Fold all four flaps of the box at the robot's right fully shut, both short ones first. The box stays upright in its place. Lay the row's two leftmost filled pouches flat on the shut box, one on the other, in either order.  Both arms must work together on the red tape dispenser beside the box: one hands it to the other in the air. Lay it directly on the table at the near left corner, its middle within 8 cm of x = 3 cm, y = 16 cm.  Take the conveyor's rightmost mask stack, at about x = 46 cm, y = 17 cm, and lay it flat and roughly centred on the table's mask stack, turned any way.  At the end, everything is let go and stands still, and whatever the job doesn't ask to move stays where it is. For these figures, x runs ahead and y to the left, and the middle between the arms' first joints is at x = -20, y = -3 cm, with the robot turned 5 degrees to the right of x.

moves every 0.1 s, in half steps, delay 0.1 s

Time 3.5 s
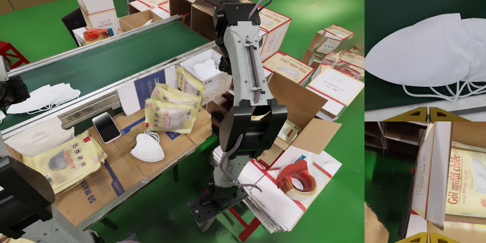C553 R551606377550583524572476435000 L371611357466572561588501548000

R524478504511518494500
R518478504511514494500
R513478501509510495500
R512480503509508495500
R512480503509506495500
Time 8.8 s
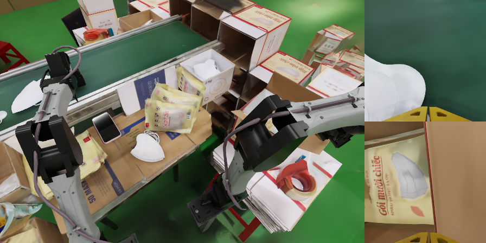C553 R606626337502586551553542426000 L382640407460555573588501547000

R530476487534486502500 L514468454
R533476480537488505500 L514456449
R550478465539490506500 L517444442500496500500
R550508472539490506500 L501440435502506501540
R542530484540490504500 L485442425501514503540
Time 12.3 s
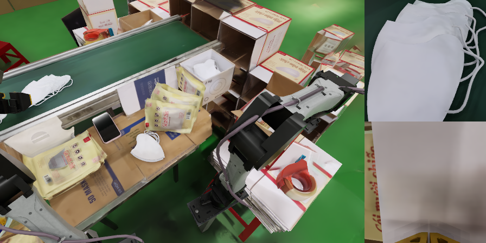C553 R593640355503595532564522426000 L356624368510557581599499489093

R492466512504496495500
R489470510503496497500
R490468513506496496500
R490470513505496498500
R488470512505496498500
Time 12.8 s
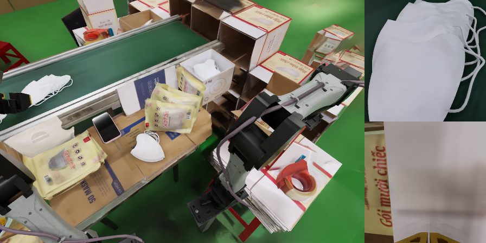C553 R593635355506595531564520426000 L356624368510557581599499489093

R490472513505496498500
R490480513505496498500
R488486512504496500500
R488490512504496500500
R489490510504496500500
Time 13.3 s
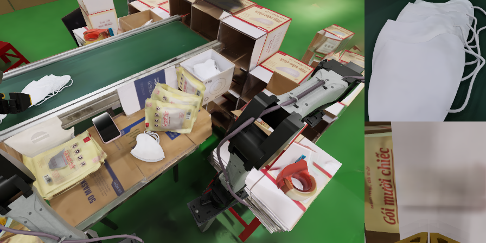C553 R593633356507595531564520425000 L356624368510557581599499489093

R489490510504494500500
R488490512504494500500
R489490510504496500500
R492492508
R494492504
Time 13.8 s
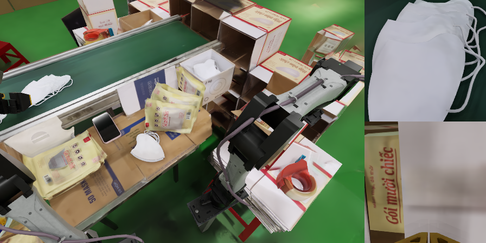C553 R593633357507595531565520426000 L356624368510557581599499489093

R494492504
R497494503
R497494503
R497496501
hold
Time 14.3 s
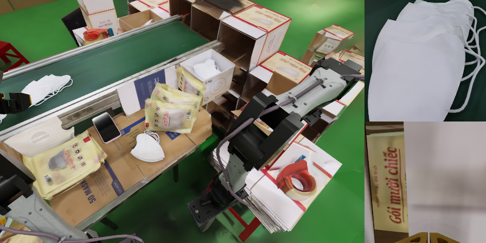C553 R592632357506594533565521427000 L356624368510557581599499489093

hold
hold
hold
R507478518499500493500 L494508513500490500460
R514454537499500487500 L489516524502478501460
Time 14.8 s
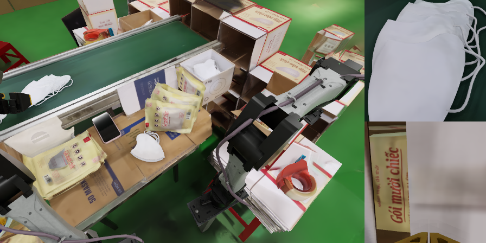C553 R592631358507594533566521428000 L355624369508556582599501490074

R525440548497502481500 L489530530500470496467
R526470531492506488500 L507526514494474489486
R529484528488510488500 L513498519499474493493
R534478533485510485500 L509488524503470497500
R539462546487510479500 L506488527504466500500
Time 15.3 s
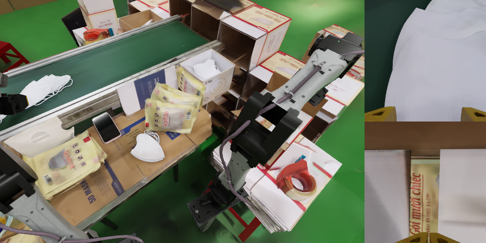C553 R594617368518592536569515429000 L349633374494556583600501506041

R535478531488510484500 L512486516502472496500
R544492533489510486500 L514490508502478496500
R554502541486510487500 L510490502503482499500
R563500561486508487500 L512494503503484499500
R548512541486508492500 L517486501503490499500
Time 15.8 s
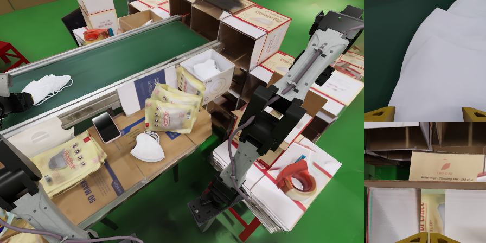C553 R599608378527590535570507428000 L348637378484556581598500519041

R555528540488508492500 L521492498501492498500
R560538542487508494500 L519500496
R569546557487506494500 L521508496
R552550541486506498500 L521508496
R536572523484504502500 L521508496
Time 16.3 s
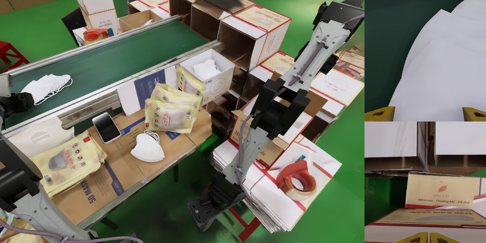C553 R608611389531589533569503427000 L348638378482554582598501521041

R523586508482504505500 L521506496
R520602504482504507500 L521506496
R495596478477504512500 L535506500
R471578457477504512500 L549506504
R453546438481504509500 L557506510
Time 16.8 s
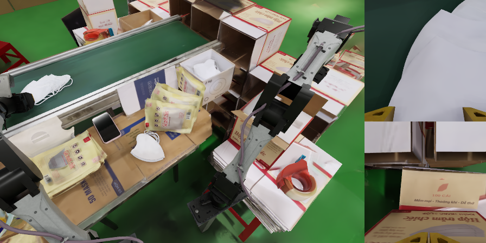C553 R608629389523595523568502427000 L349637378480554582597501523041

R446520434487504505500 L562508514
R448518435489504504500 L562508514
R450530436487504505500 L561508512
R457546444487504505500 L545508507
R464554453489502504500 L532508501
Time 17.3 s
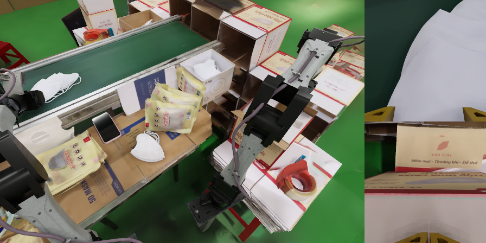C553 R595633377517597518568501427000 L358638381480554582597501523041

R473554462491502500500 L523482482495504496540
R478554466491502500500 L524458465493506497540
R487542475494502499500 L523460469495506498534
R496530481494504499500 L514440463495520502515
R499520487494504499500 L507426446489534504507
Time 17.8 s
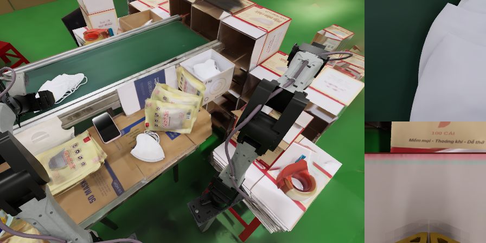C553 R592638373516597517568501427000 L363637374488565575598495519093

R492488483499504497500 L499412438490542509500
R485458480504504495500 L492410448496546514500
R483452479505502494500 L497442472500540511500
R469456471513504490500 L500478496504530511500
R455468463517504490500 L499496506506520507500
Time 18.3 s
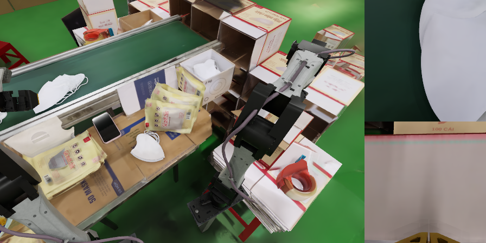C553 R588631371519596521568503427000 L362625364500570571600498502093

R437482450518506493500 L504498506505514504500
R452498461512504497500 L500496504505510502500
R450508465511506500500 L500494504506506501500
R447514461511506500500 L500494504504506500500
R435508454515506500500 L498496504
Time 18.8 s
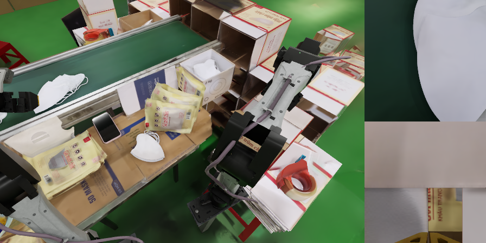C553 R576625362525591534567509427000 L362625365503569572600499497093

R455504464513506499500 L498498504
R454504466513506499500 L500500500
R448512464512506499500
R439510455514508498500
R459508464510510498500
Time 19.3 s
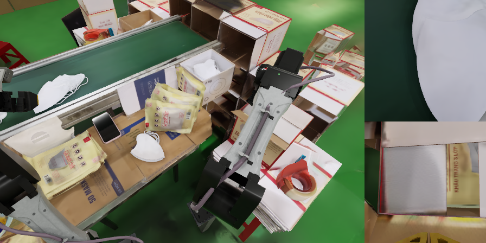C553 R562620355527583549569519430000 L362624365504569573600499495093

R464518462510514498500
R460532458510514498500
R451538452512516497500
R465552456520520494500
R485576465520528494500
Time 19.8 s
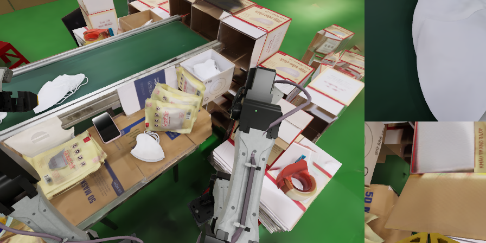C553 R548619347527571564571530437000 L362624365504569573600499495093

R499598473518532495500
R514570484511532494500
R536564498515534491500
R549570513516534488500
R541570507508524488500
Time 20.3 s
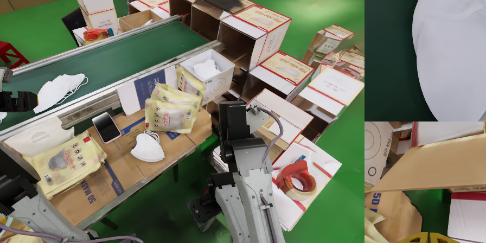C553 R545633346532561573566541437000 L362624365504569573600499495093

R547546512497518488500
R557516525493514486500
R551498527483504488500
R534494526471492491500
R537474536471486496500
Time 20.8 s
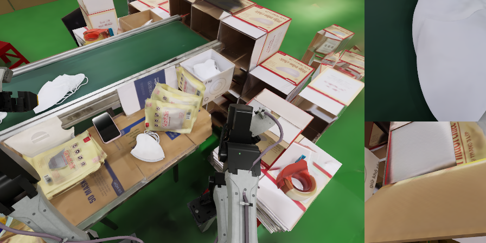C553 R555635349543560567559538429000 L362624365504569573600499495093

R546456544475486498500
R538474537477486498500
R543492541474484499500
R553500543471484500500
R547504536476488500500
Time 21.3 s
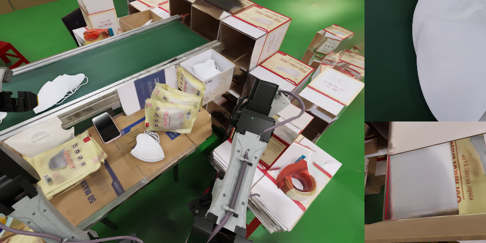C553 R565627357540569560562528427000 L362624365504569573600499495093

R545524536473488501500
R550536535473488501500
R553542533474492499500
R549548528476492500500
R542546519481494498500
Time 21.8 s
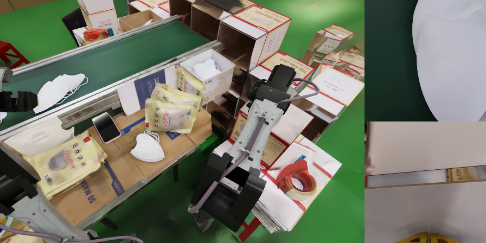C553 R573635363533581549565518426000 L362624365504569573600499495093

R540542518486496498500
R529530509488498497500
R521522503492498499500
R515494500
R513480499
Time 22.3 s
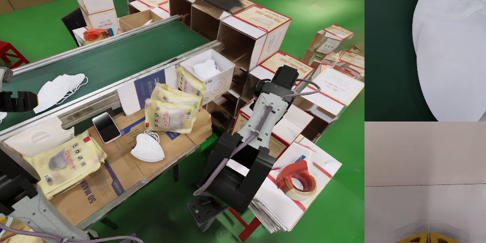C553 R576638366532583546567515427000 L362624365504569573600499495093

R512472499
R512486499
R512492499
R510494498494502499500
R512490499495502498500
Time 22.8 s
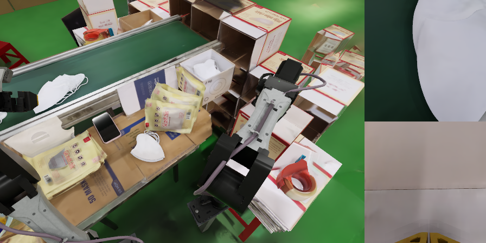C553 R576632365532582547567515427000 L362624365504569573600499495093

R512492499495502498500
R512494499494502499500
R512494499494502499500
R511496500494502499500
R512504499494502499500
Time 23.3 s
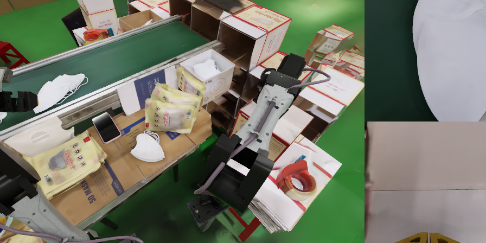C553 R576628365532582547567515427000 L362624365504569573600499495093

R512510499494502499500
R512512499494502499500
R511512500494502499500
R512512499494502499500
R510510498494502499500
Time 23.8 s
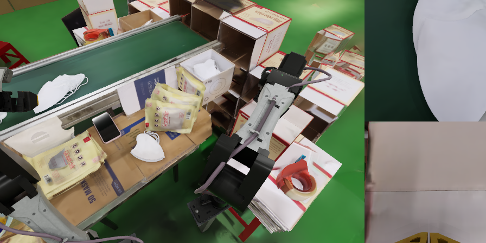C553 R576629366532583546567515427000 L362624365504569573600499495093

R508504497
R507500499
R505500498
R505500498
R503502497
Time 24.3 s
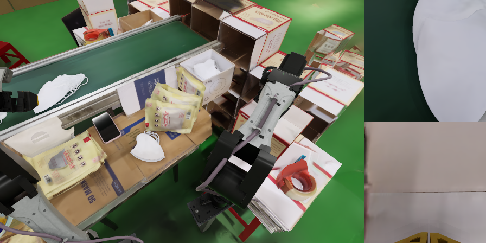C553 R577629366532583545567514427000 L362624365504569573600499495093

hold
hold
hold
hold
R524494485499498506540 L509514504
R549488469499498513540 L518528508
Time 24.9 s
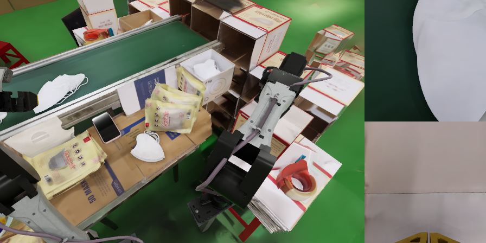C553 R580629363533585542564512424028 L361626366503568573600500495093

R556482468501494518540 L529540509
R549480474503484519531 L541530505499502497500
R547482473505478518521 L549506509
R545484476504478515507 L553494508505504502500
R542492470500474509500 L549494509
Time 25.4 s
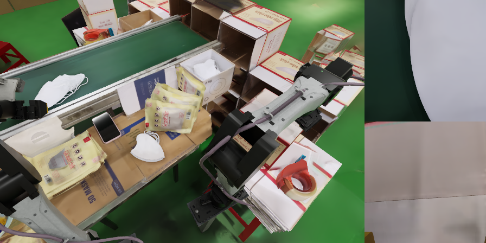C553 R594627352523590537561516423069 L364637368505570572600499495093

R541498466498470505500 L543500511
R541504461495470502500 L539502511
R540510459490466498500 L535504511
R536516453487464494500 L529502513
R529516458488466492500 L526502511
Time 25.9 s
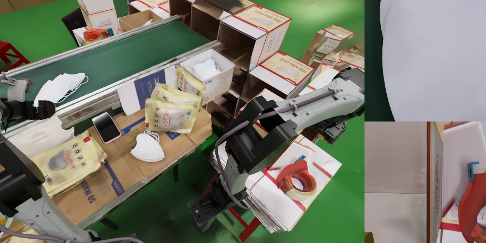C553 R603629341516593532570512430070 L367639370505568573600500494093

R526518452485464493500 L524504515
R523522443483464495500 L521510518
R522520446485468495500 L519512517
R520522441482466496500 L518512513
R518522436481464498500 L516512509
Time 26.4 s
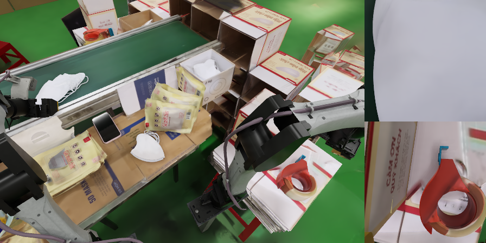C553 R609633329513596524581504442070 L369639372504568573600501494093

R514520443485466500500 L514512508
R508514466491474500500 L514512508497502497460
R503506493496482498500 L514512508499502497460
R501500503501490498500 L512510508499502497460
R498500504 L509510504499500497460
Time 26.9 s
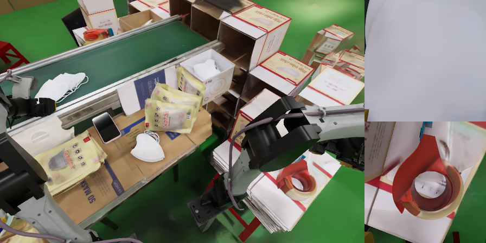C553 R611636321511598518588499453070 L370639373504568573600501494068

R498500505 L506510501497500497460
R498500505 L503510497497500497460
R498500505 L502510496
R498500505 L502510496
R498500505 L503508497
R498500505 L502508496
R498500505 L501490492
R498500504 L502472486
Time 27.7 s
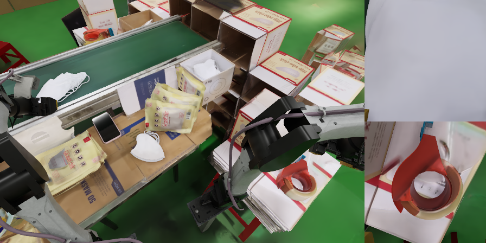C553 R611636322511598519589499454070 L371639373505568573600500494068

L510452472
L515440465
L518434464504500506490
L522432461506500507490
L524426460508500508490
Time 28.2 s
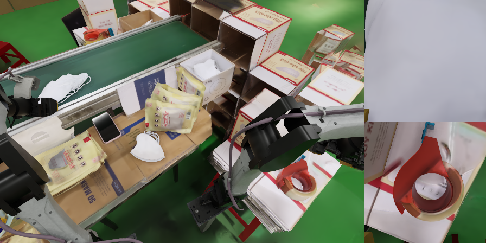C553 R611636322511597520589500454070 L374637369508571570600495494068

L516428468509500509490
L511426474510500511490
L509424475512500512490
L508424477512500512490
L508424477512500512490
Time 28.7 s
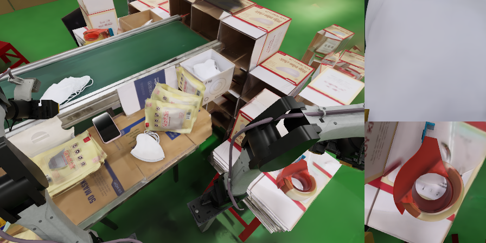C553 R611636322511597520589500454070 L377636365509572569600494494068

L508424477512500512490
L507426479512500512490
L504430482512500512490
L500434485512500512490
L499438487512500512490
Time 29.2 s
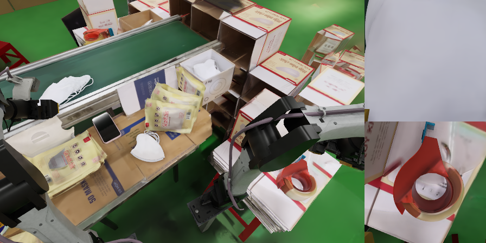C553 R611636322511597520589500454070 L379634364509572569600494494068

L499440488512500512490
L499438488512500512490
L498442490512500512490
L496458494509500509490
L495482498505500504490
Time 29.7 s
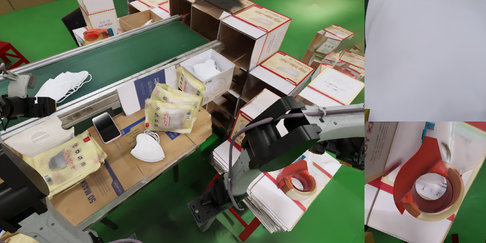C553 R611636322511597520589500454070 L379626362505569572600499494068

L495500502
L497504503
L498504504
L498504504
L499504502
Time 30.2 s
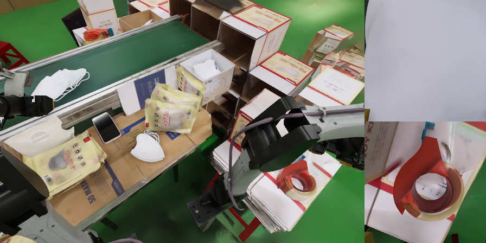C553 R611636322511597520589500454070 L379625362505569573600500494067

L499504502
L499504502
L499504502
L499504502
L499504502
R505528513495502502477 L520506489500512500490
R513554525491504505477 L541510477500524500490
R516578533487508510489 L559514465498532499490
R514592532485512513500 L571502457500536500490
R515594531484514512500 L574484456505538502490
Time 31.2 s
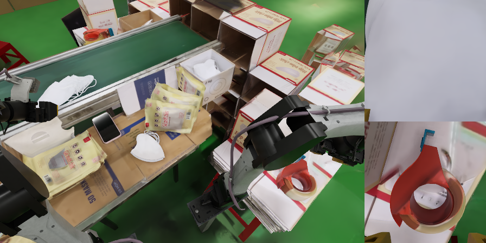C553 R613644327509598517589500454047 L385631359515571569598496482067

R514590528483514510500 L574478456509540504490
R516590529483514510500 L576484457509540504490
R514592528483514510500 L575490459507542503490
R514592528481514509500 L575494459507542503490
R510590522483514508500 L582498462507546503490
